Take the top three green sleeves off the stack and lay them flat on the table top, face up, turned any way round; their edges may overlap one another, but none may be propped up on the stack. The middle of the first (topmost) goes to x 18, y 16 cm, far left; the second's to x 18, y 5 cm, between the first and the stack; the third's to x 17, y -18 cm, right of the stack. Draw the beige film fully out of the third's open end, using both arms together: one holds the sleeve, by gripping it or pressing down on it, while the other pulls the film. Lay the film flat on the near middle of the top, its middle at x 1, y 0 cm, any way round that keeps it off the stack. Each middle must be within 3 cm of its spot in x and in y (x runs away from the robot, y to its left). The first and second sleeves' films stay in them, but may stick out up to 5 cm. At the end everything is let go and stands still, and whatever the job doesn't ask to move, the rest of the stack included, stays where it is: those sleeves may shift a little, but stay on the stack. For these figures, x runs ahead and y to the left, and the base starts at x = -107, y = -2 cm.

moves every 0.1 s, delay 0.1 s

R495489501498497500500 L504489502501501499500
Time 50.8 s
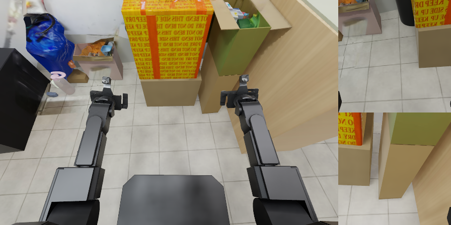C560 R573627348512550586598483496100e576607230 L432630348489553584598518501099e427607230

R488477501496494500500 L507480501501503498500
R483456506497490499500 L512462504504505497500
R481439511498487498500 L515450507506505497500
R478430513499486498500 L515441510508505497500
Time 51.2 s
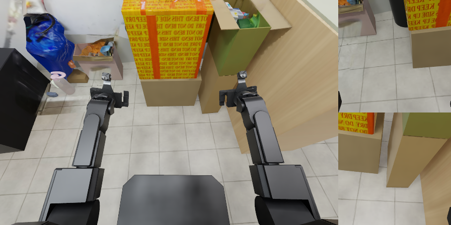C560 R567620348502561579598485509100e579606234 L436621348495553584599515497099e427607232

R476431510498486498500 L516437511508506496500
R475434508497485498500 L515438510508506497500
R476436508497485498500 L514439510508506497500
R478436508497486498500 L514440509507506497500
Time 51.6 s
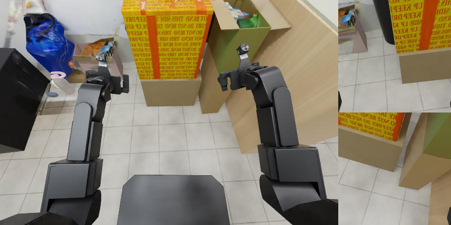C560 R557598350486569571594488530100e583600249 L444599352505546588599508490099e427606238

R476438507497486498500 L513440509508506498500
R476439506497486497500 L515440509508506497500
R477441505496486497500e536450551 L515442508507506497500
R477442506496486498500e561423552 L516441508507506497500
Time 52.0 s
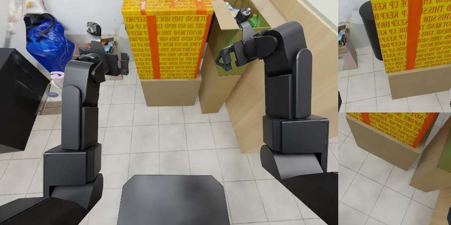C560 R544576352468574560586496550100e589586267 L449577355514539591598504483099e427603249

R489447505495487491500 L517441507507506497500
R487450505494487493500 L519443507507507497500
R480454505493487496500e521419537 L520445507507507497500
R485463506493490495500e513428528 L521453506506507497500
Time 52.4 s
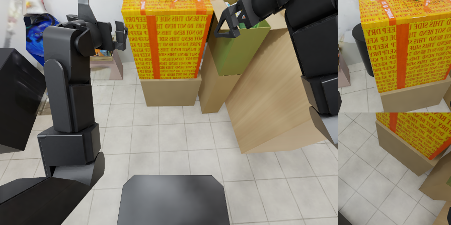C560 R535553353459580545573499569100e605558284 L454555358521531593597503477099e428598262

R496467508495493494500 L520459504505506497500
R496476506495495497500 L518469503503505497500
R494482504495496498500e500462510 L516473503503505497500
R497492503497498498500e501475505 L512485501502504498500
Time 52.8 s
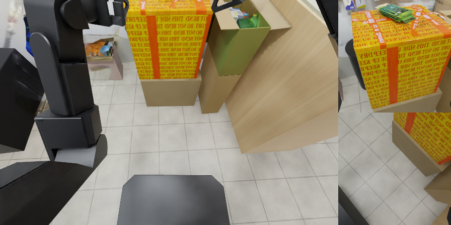C560 R530541354457583535565502576100e606539291 L458541360527525593596500472099e429593271

R505498504500501497500 L508496500
R507504502 L507502499
R506506501 L507503499
R505506501 L507502499
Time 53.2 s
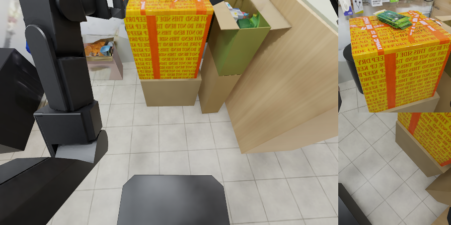C560 R530539355458583536565500576100e606534292 L459539360527524593596500472099e429592273

R505506501 L507503499
R505504501 L506502500
R503503501 L504502500
R501502500 L502502500
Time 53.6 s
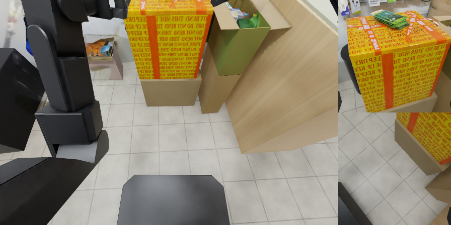C560 R531540355459584535566500575100e606534292 L460539360529524593595500470099e430592273

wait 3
B505502501
B509503501
B514505500
B518506500
B520507500
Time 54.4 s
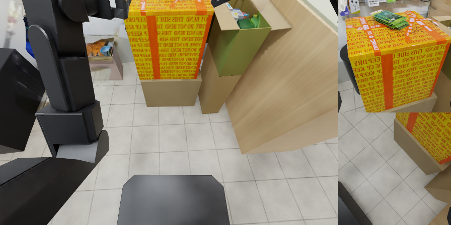C560 R531540356459584535566500575100e606534293 L460539361529524593595500470099e430592274

B520507500
B520507500
B520507500
B520507500
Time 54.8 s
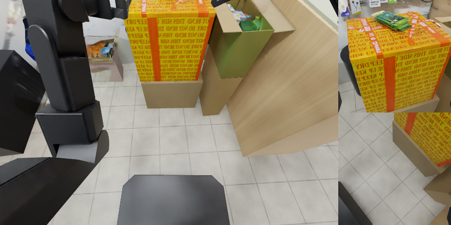C560 R534537359459584535565500576100e610530296 L463536363529524593596500471099e433589276

B520508500
B520508500
B520508500
B520507500
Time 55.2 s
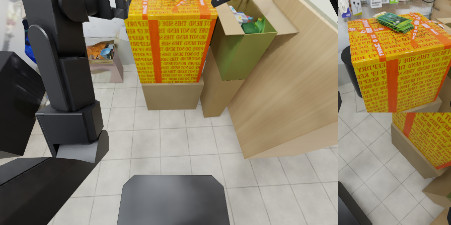C560 R529539359459584535564500577100e606533298 L458539363528524593596500472099e430592275

B520507500
B520507500
B519507500
B519507500
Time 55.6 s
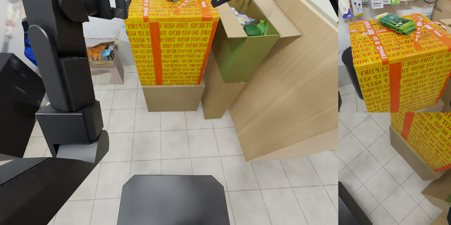C560 R534540358459584535565500576100e609533296 L463539363529524593596500470099e433592276

B519507500
B520507500
B520507500
B520507500
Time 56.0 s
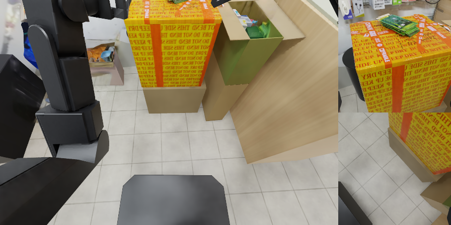C560 R535539357459584535565500576100e611533295 L464538362528524593596500471099e434592274

B520507500
B520507500
B520507500
B520508500
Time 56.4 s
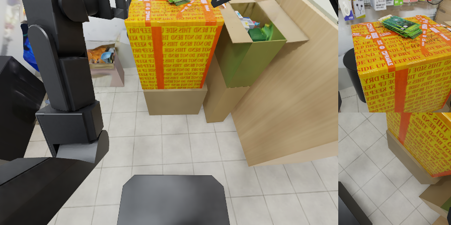C561 R535541360459584535566500576100e610534297 L464540365529524593595500470099e434593277

B520508500
B520508500
B520507500
B520507500
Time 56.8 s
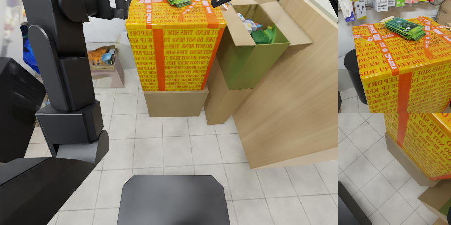C560 R533540360459584535565500576100e609534298 L462539364528524593596500471099e433593276

B520507500
B519507500
B519507500
B519507500
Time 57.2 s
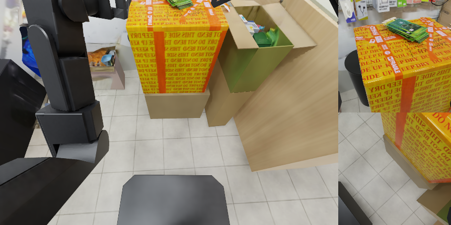C561 R535541359459584535564500577100e611535298 L464540363528524593596500472099e435594275

B520507500
B520507500
B520507500
B520507500
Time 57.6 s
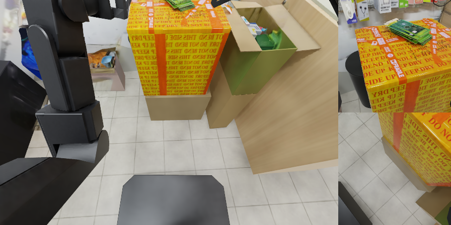C561 R536537358459584535565500576100e611531295 L465536363529524593595500470099e435590275

B520507500
B520508500
B520508500
B520508500
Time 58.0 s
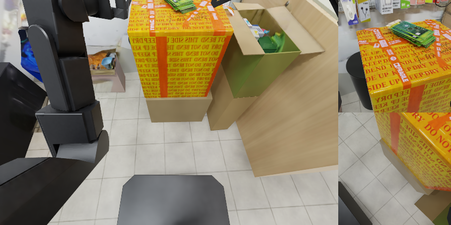C561 R532542361458584534564500577100e609535300 L461541365527524593596500472099e433594277

B520507500
B520507500
B520507500
B520507500
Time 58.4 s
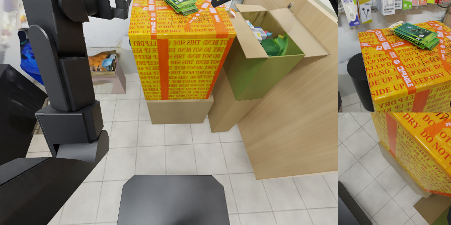C560 R530540358459584535565500576100e605533295 L459539363529524593595500470099e429592275

B520507500
B520507500
B519507500
B519507500
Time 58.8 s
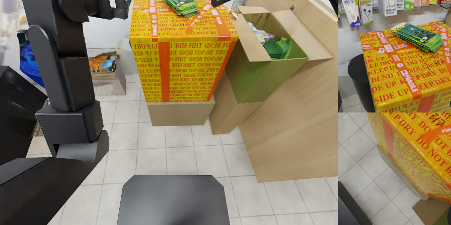C560 R533538360459584535565500576100e609532298 L462537364528524593596500471099e433590276

B519507500
B520507500
B520507500
B520508500
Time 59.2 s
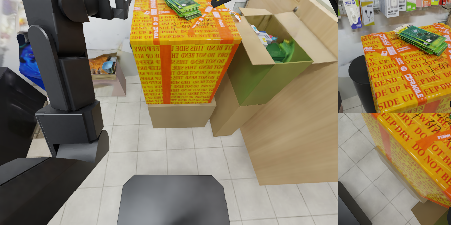C561 R534539359459584535565500576100e610532297 L463538363528524593596500471099e433591276

B520508500
B520508500
B520507500
B520507500
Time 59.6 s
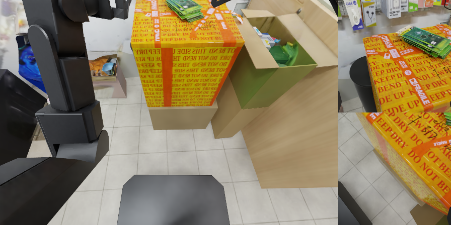C560 R534539359459584535565500576100e610532296 L463538364529524593595500470099e433591276

B520507500
B520507500
B520507500
B520507500
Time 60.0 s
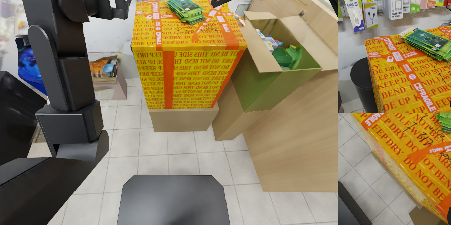C560 R536540360459584535565500576100e611533298 L465539365529524593596500471099e435592277

B520507500
B520507500
B519507500
B519507500
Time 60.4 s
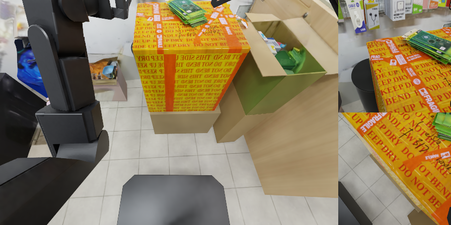C561 R534542355459584535565500576100e609535293 L463541360528524593596500471099e433594272

B519508500
B520508500
B520508500
B520507500
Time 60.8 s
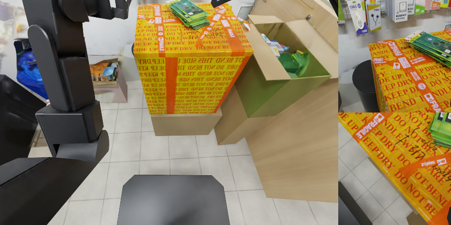C560 R536540358459584535565500576100e611533296 L465539363529524593596500471099e435592275

B520507500
B520507500
B520507500
B520507500
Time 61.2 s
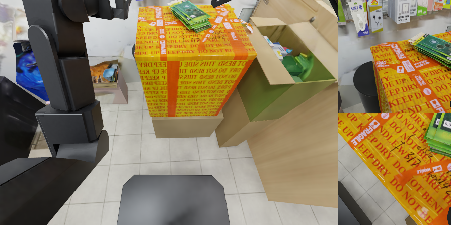C560 R536541359459584535565500576100e612534298 L465540364528524593596500471099e436593276

B520507500
B520507500
B520507500
B520507500
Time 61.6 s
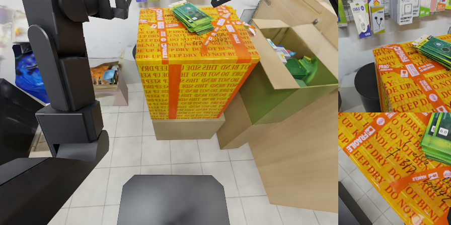C560 R536539359459584535565500576100e612532296 L465538363529524593596500470099e435591276

B520507500
B520507500
B519508500
B519508500
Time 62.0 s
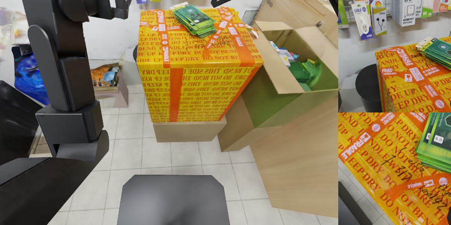C560 R535541360459584535565500576100e610534297 L464540365529524593595500470099e434593277

B519508500
B520507501
B520507500
B520507500
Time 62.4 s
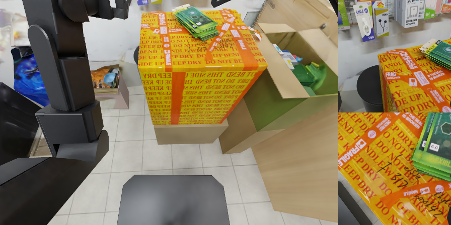C560 R535538361459584535565500576100e611532299 L464537366528524593596500471099e434590278

B520507500
B520507500
B520507500
B520507500
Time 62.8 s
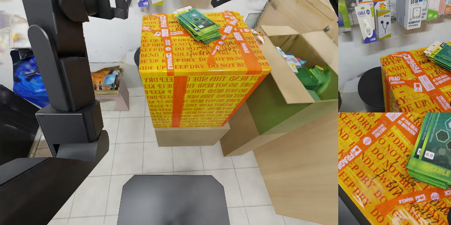C560 R535540358459584536566500575100e609534294 L464539363530524592595500469099e433592276

B520507500
B520507500
B520507500
B520507500
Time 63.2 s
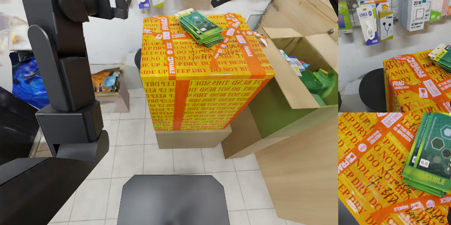C560 R533537357459584535565500576100e609530295 L462536362528524593596500471099e432589274

B520507500
B520508500
B520508500
B519508500
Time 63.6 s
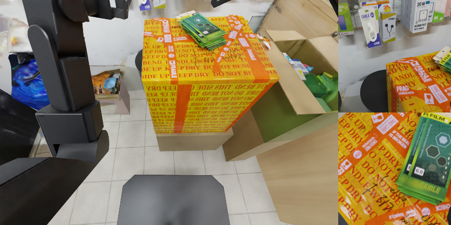C560 R536539360459584535566500575100e611532297 L465538365529524593595500470099e435591278

B519507500
B519507500
B520507500
B515505500
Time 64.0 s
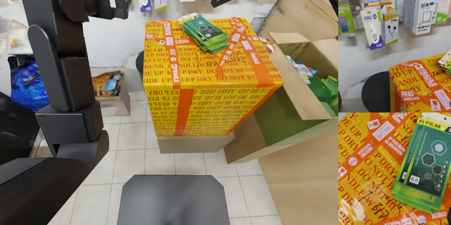C561 R533545360459584535565500576100e608538298 L462544365528524593596500471099e432597277

B511504500
B506503500
hold
hold
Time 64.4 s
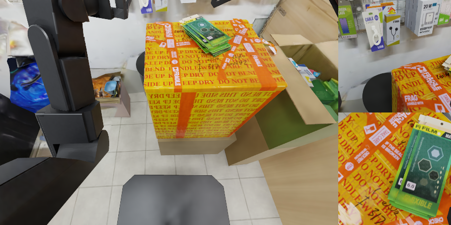C560 R535540356459584535565500576100e611534294 L464539361529524593596500470099e434592274

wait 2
R500506507500502500500 L498502497498502502500
R500511513501504500500 L496504493495505504500
R502520522500508501500e499493502 L491506489493508506500
R501526527499511501500e497490504 L484504487493509508500
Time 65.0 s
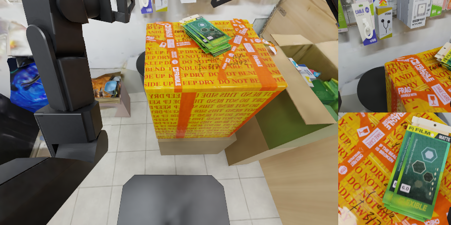C561 R535543361459582539569500572100e611533295 L467542357537533587592500461099e430590272

R505525526499510498500 L479502487493509508500e451480496
R504513527502509500500 L480502487492509508500e446475495
R501509523501508501500 L479506487491509511500
R496512517500506500500e492491507 L486505486492511509500
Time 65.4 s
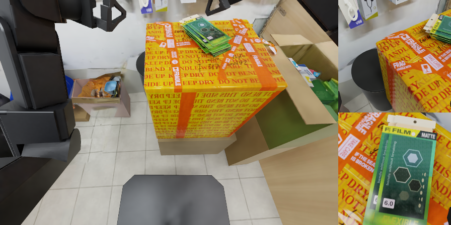C561 R537551370465583544578500562100e609532296 L461544350546547575584503446099e414583270

R495511514500504500500e494489506 L487507488491511508500e457470494
R500507512500503499500 L484508488490511509500e451463492
R501505517502506501500 L477510488491509512500
R498510519502507501500 L483507489491509509500
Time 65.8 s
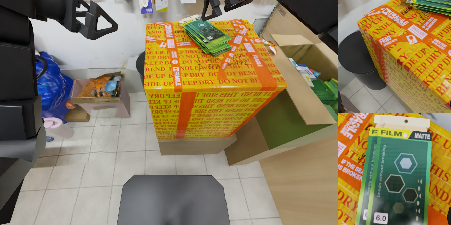C561 R537556375467582547582500557100e607532298 L456548343553561559573504431099e400573268

R495510512500503500500 L492505494494506505500e474472495
R496515508499502500500 L491502498497503504500e471468494
R499517508 L485505495496503507500
R499519507499503499500 L490503497496503505500
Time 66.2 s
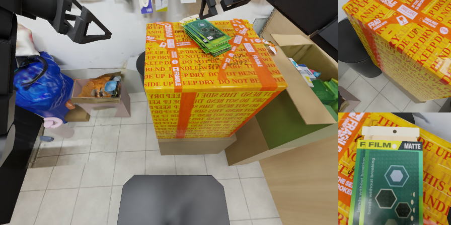C561 R537560379469581549585500553100e605533299 L455550340554569549566502425099e391564266

R498516506 L494502497496503503500e483476497
R496512503 L494501498498503502500e480471495
R498510503 L486502499498500505500
R499511502 L491501499498500503500
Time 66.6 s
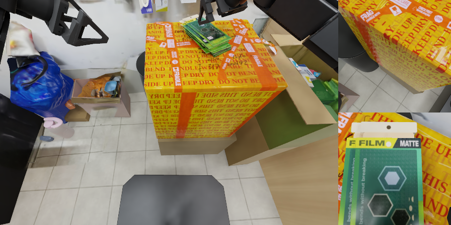C561 R537564380470582550586500551100e604535299 L453551339554572544562501422099e386556265

R498511502 L497501498498502502500e488478497
R498511501 L496500498498502502500e485472496
R497510501 L488501500499500505500
R497507501 L492499501
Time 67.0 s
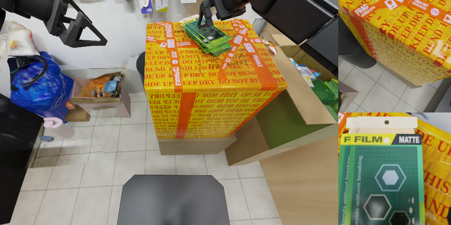C561 R537567381470582550586500551100e604536299 L453551337554574540559501419099e383551264

R497504501 L497501501e496492498
R497502501 L497499501e496492498
R497502501 L493499501
R497502501 L494498501
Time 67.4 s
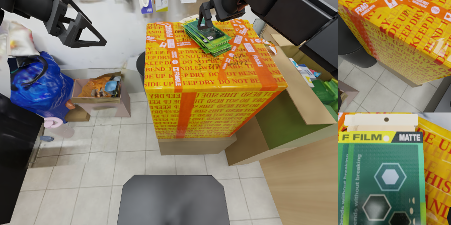C561 R537568381470582549586500551100e603536299 L454552337554574540558501419099e382549264

R497502501 L496498501
R497501501 L498498501
L498499501
hold
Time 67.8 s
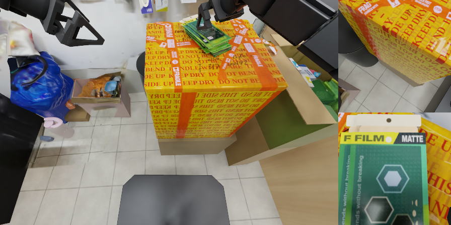C561 R536568381470582549586500552100e603536299 L453551338554574540559501419099e381548263

hold
hold
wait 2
R499503499
R498505499
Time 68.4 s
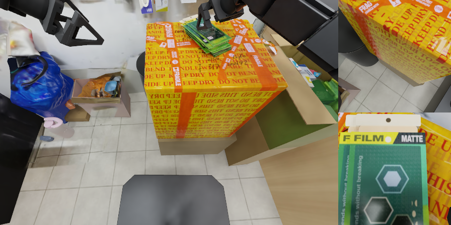C561 R536568381471582550586500551100e603536299 L453551338553574540559501419099e381548263

R498509497
R496510496
R496511496500499501500
R496507496
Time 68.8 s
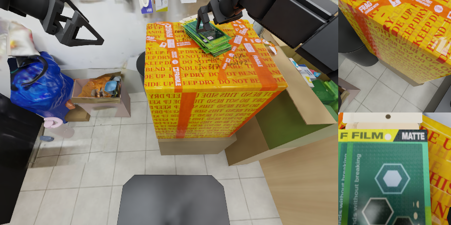C561 R536571381470581550586500551100e603537299 L453551338553574540559501419099e381548263

R497504496
R498501497
R499500498
R499501498
R499501498
R499501498
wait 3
R500500499
R500498499
R501498499500500500478
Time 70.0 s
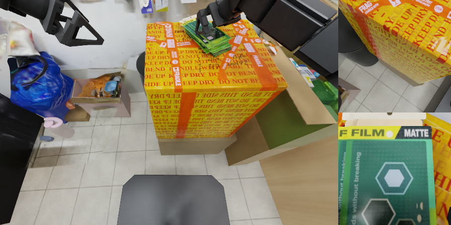C561 R536572380470581550586500552100e603538299 L453551338553574540559501419099e381548263

R500499499500500500478
R501499501500500500489
R501499501500500500495
R503499501500500500495
